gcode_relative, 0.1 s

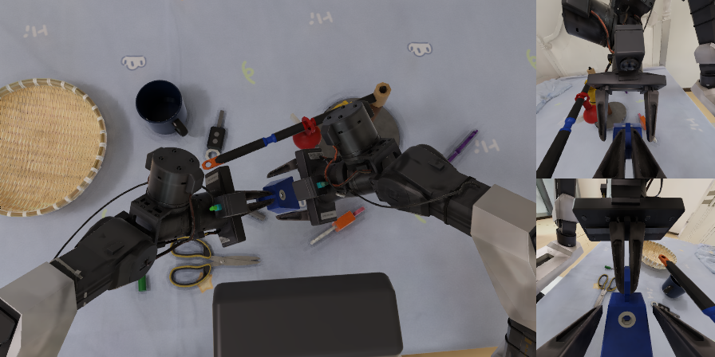R 330 1 208, 0 75 -66, 97 15 18, 62. L 321 25 236, 22 -81 -54, -97 -15 -16, 5. Camera 168 32 1002, 23 -2 -97, -8 -100 0

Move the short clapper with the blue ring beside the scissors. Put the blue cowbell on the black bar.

T1 G91 G1 X-0.4 Y0.1 Z-0.1 A0.0 B0.0 C0.0 S62.3
T2 G91 G1 X0.0 Y0.0 Z0.0 A0.0 B0.0 C0.0 S0.0
